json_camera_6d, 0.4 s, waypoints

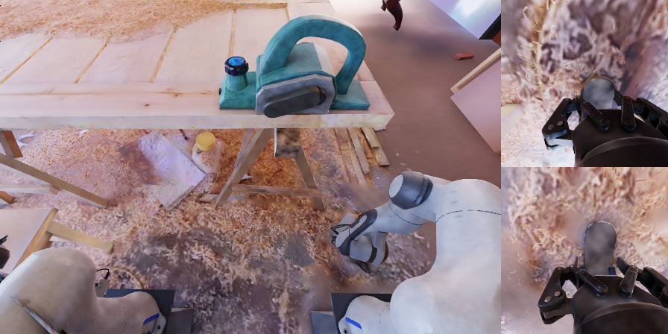R 518 412 1080, 2 54 84, 71 -60 37, 88. L -715 628 934, -10 57 82, -5 82 -57, 68. Camera 1151, -1 -55 -84
{"right": {"position": [0.518, 0.412, 1.080], "rotation": [-0.705, -0.589, 0.394, 0.708, -0.603, 0.366], "gripper": 0.088}, "left": {"position": [-0.715, 0.628, 0.934], "rotation": [0.994, 0.102, 0.050, -0.055, 0.817, -0.574], "gripper": 0.068}}

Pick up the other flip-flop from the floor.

{"right": {"position": [0.516, 0.416, 1.086], "rotation": [-0.704, -0.591, 0.394, 0.710, -0.589, 0.385], "gripper": 0.088}, "left": {"position": [-0.738, 0.630, 0.950], "rotation": [0.991, 0.117, 0.064, -0.063, 0.836, -0.546], "gripper": 0.028}}
